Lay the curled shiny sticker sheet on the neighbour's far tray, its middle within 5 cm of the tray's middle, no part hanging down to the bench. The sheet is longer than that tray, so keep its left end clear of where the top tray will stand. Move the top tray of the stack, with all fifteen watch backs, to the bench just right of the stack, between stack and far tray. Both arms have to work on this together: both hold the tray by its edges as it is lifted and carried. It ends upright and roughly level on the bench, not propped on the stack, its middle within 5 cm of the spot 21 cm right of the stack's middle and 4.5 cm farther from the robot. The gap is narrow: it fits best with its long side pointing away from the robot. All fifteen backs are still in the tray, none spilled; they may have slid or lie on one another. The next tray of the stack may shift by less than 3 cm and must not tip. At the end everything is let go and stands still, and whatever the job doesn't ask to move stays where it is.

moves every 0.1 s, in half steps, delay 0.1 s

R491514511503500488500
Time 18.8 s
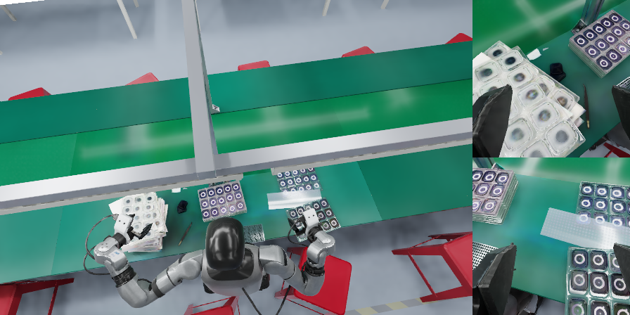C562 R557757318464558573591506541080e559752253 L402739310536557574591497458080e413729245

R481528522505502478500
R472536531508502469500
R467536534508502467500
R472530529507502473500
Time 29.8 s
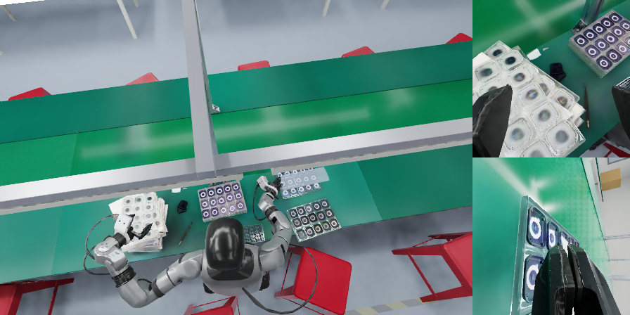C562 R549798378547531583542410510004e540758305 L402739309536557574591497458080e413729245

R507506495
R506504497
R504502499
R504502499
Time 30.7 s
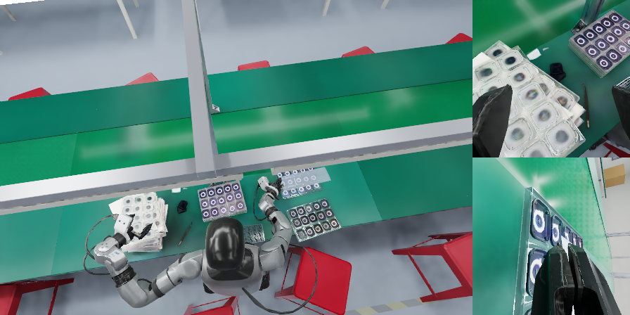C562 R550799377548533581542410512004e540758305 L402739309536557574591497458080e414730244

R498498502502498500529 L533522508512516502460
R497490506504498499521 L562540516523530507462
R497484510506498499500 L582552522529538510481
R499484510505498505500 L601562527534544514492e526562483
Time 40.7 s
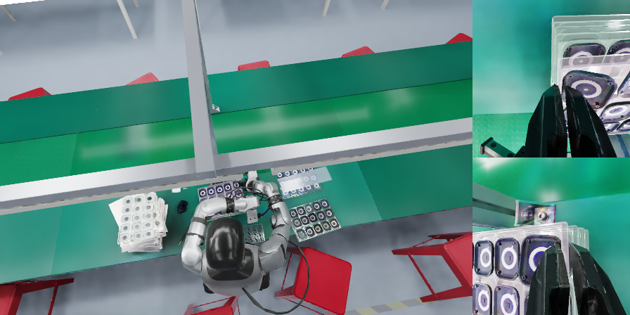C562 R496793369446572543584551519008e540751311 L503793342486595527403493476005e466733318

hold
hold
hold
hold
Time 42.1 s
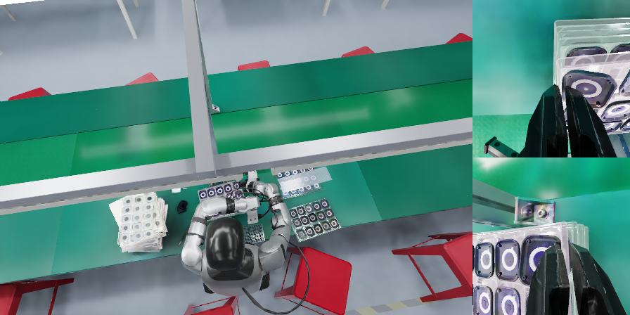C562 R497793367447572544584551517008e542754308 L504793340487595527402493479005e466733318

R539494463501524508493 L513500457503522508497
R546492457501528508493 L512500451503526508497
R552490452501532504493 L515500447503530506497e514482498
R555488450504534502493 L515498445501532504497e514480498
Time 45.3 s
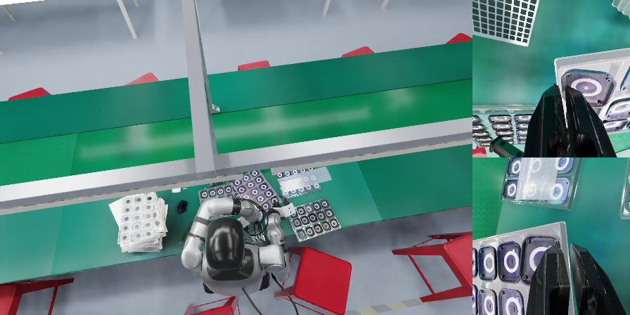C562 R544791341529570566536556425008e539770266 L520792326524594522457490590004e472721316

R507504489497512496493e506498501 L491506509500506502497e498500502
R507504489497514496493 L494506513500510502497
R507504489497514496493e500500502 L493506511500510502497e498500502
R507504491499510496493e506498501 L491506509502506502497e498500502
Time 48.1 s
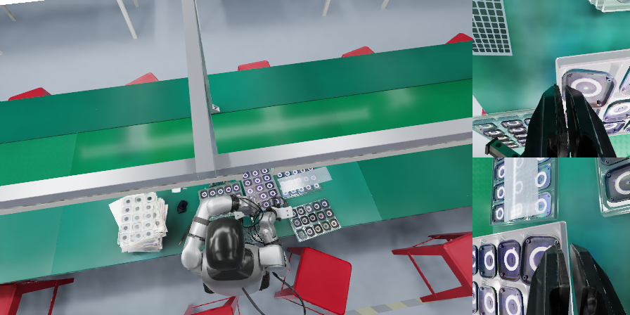C562 R545792339544570557519554418008e539771270 L518793331528595515477491597004e471720316

hold
hold
Re527492511
Re551482525
Re560474536
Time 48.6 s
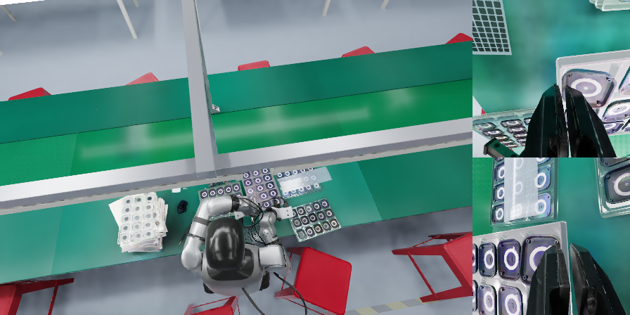C562 R545791339544569557520554418008e541770271 L519792332529594515477491597004e471720316

R496506498 L496500499
hold
hold
R506496501 L504498501
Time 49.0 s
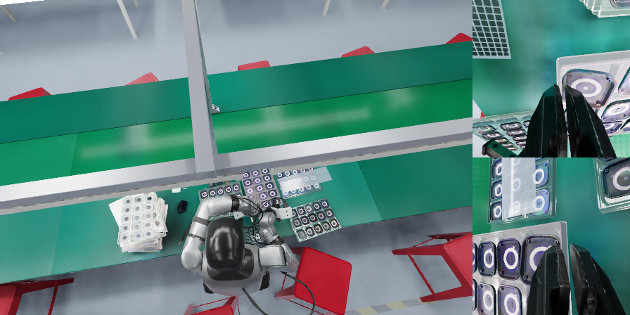C562 R544792339543570556519554418008e546768274 L518793332528595516477491597004e471720316

R504498501
hold
hold
hold
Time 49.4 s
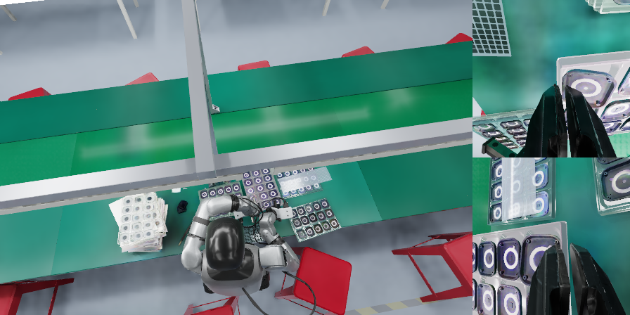C562 R545792339544570556519554418007e547767274 L518793331528595515477491597004e471720316

hold
hold
R502504502502500502494 L500504500504502502497
R500508502504502502494 L498508500505502505497
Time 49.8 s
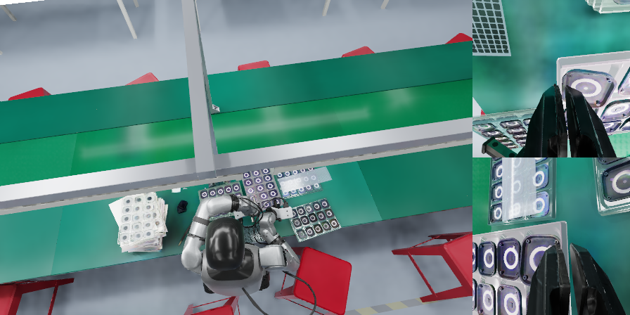C562 R545792339544570556519554418007e547768274 L518793332528595516477491597004e471720316

R500520502 L498520500503502504497
R500532498502502502494 L498532498
R502542498 L500542498
R500546498 L498546500
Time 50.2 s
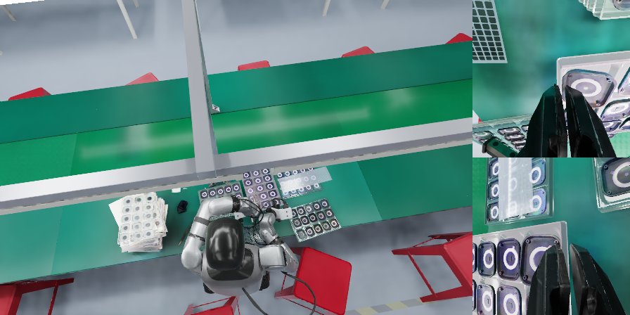C562 R545797339543570557517555419007e546768273 L518797332527595517478489597004e472723316

R500544498498500500494 L498546500
R500542498 L498542498498502502497
R500534498e483508492 L500534498
R500528498 L498528498
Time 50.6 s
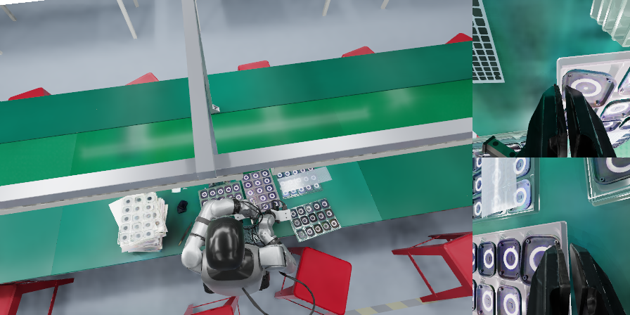C562 R544804339543571556517555418007e543769272 L518804332526595516478490597004e473728316

R502518498498500500494 L500520498
R502512500 L502514498498502498497
R502508498 L500510498
L500506498
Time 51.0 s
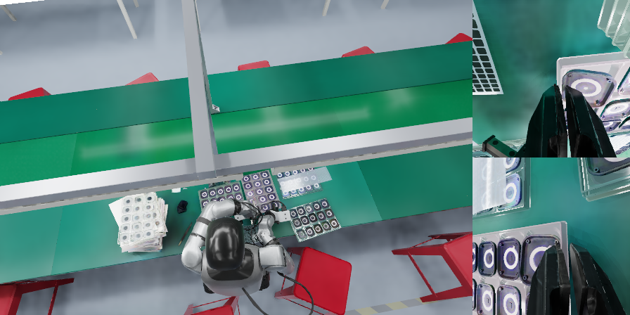C562 R544807339543571556517554418007e542770272 L518806332527595515478491597004e474730316

L500504500
L498504498
L498504498
L499504496
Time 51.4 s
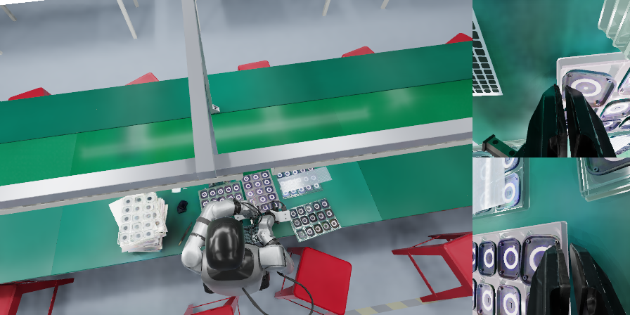C562 R545807339543571556517554418007e542770272 L518806332527595515478491597004e474730316

L499504496
L498504498
L498502498
hold
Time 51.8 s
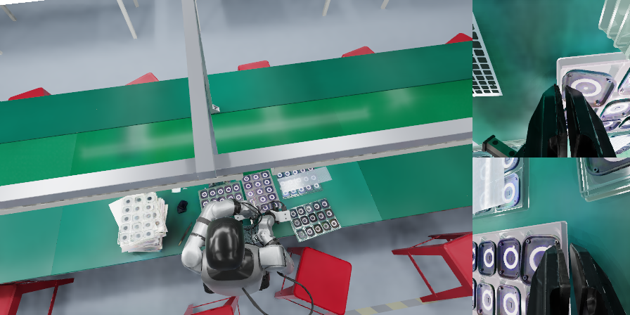C562 R545807339543571556518554418007e542770272 L518806332528595515478491597004e474730316

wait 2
R498500500500500500514 L500502498500500502515
R500500500498500500512 L500500498500500502515
R498500500498500500509 L500500500500500500511
R499504496 L506496501
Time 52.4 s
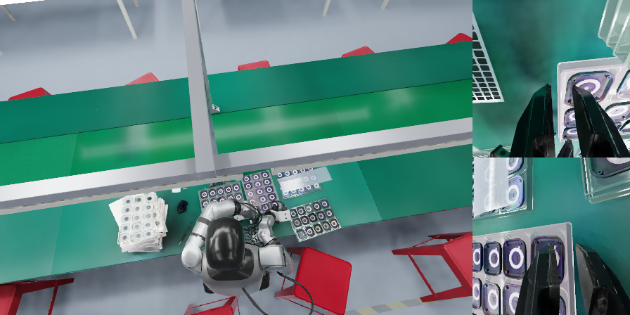C562 R545806340543570557517555418017e542770272 L517807332525596515479490597017e474731315

R499504496 L506496503
R498504498 L504498501
R498502498
R498502498
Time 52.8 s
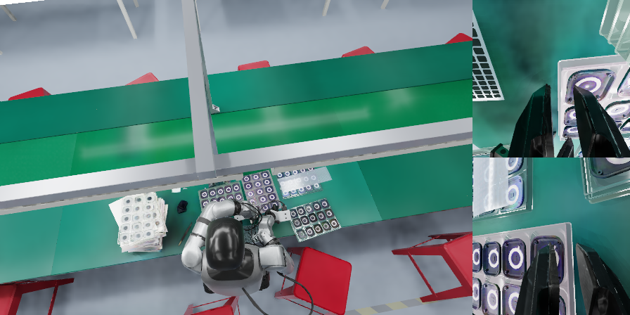C562 R545806340543570556517555418017e542770272 L517807332526595515479491597017e474730316

R498502498
R499490496 L502486500
R501478494500496500500 L502474500
R515452494502488500500 L489454495
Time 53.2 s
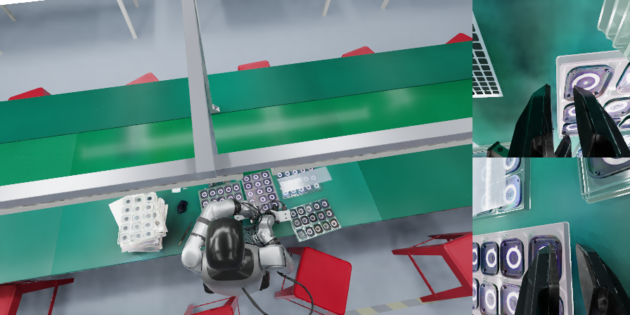C562 R545806338543573553517552416017e545768271 L518804332527595516479490597017e472728316

R527428497506480501500 L479440487
R540420501508474503500 L460432483
R544422504507472505500 L451436474
R541436509509478505500 L451454476
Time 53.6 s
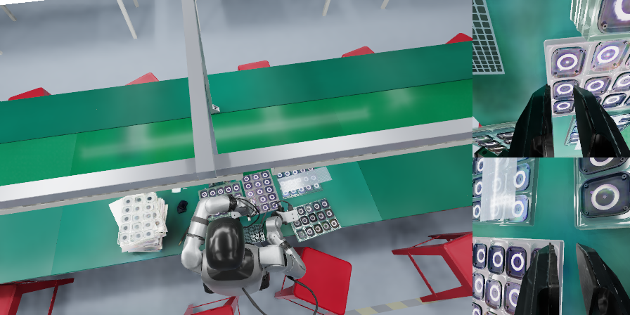C562 R553796335537573558529550418017e554762267 L511793333527595517477489597017e467720318

R530448514509484505500 L461470473
R516466514509492505500 L478486481
R510476515510496503500 L491494489
R504482515510500501500 L501498494
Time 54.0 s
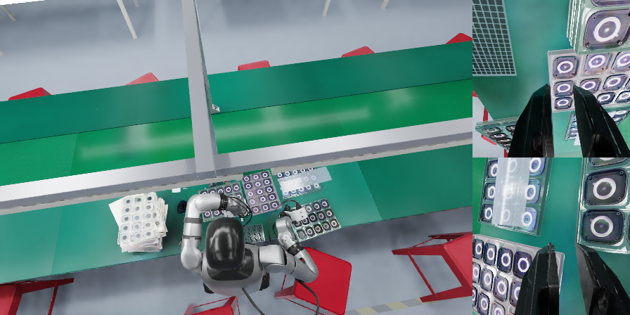C562 R556792335530574560534551421017e561756265 L506789330527595515479491597017e460715318

R506484513508502499500
R507484511508502499500
R506484513508502499500
R507486511508500499500
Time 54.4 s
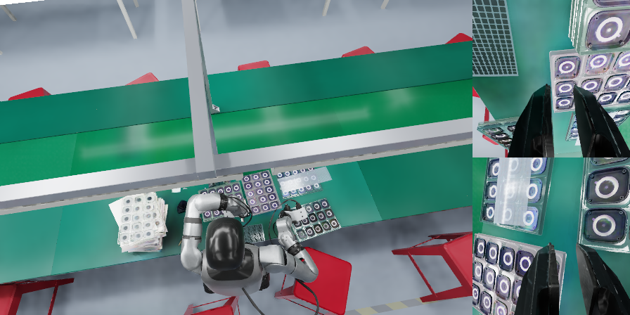C562 R556791335530573561533552421017e561755265 L506789329527595515479491597017e460715318

R503490508506500499500
R503494504
hold
hold
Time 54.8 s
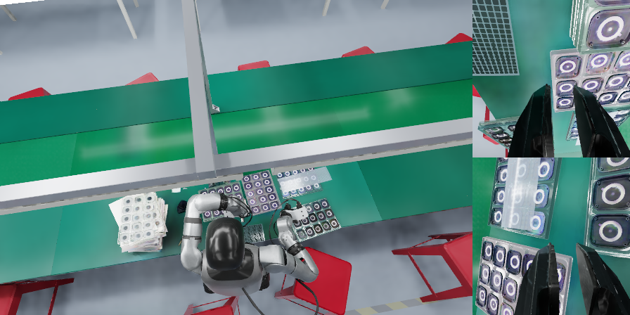C562 R557790336531571563534554423017e561755265 L507789329527595515479491597017e460715318

hold
hold
hold
hold
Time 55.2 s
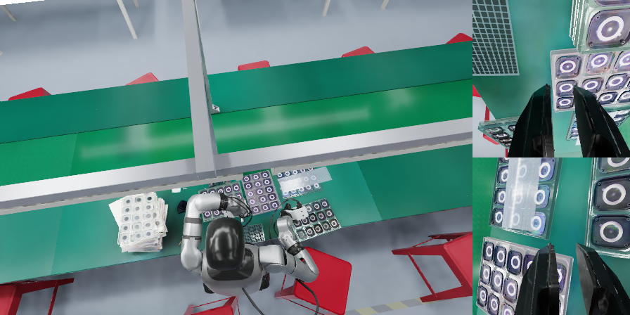C562 R557790337531571563534554423017e561755265 L506789329527595515479491597017e460715318

hold
hold
hold
hold
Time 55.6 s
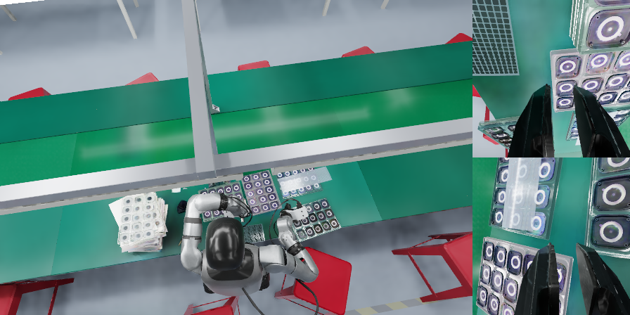C562 R557790337531571563534554423017e561755265 L506789329527595515479491597017e460715318

hold
hold
hold
hold
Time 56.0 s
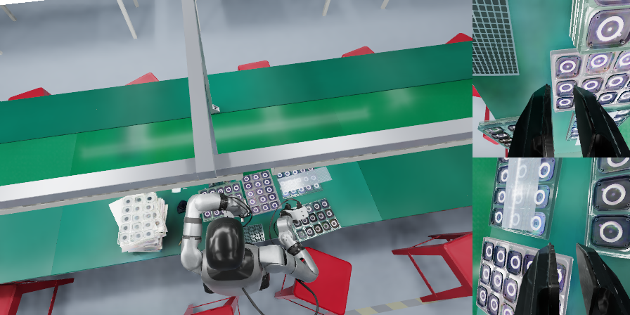C562 R557790337531571563534554423017e561755265 L506789329527595515479491597017e460715318

done
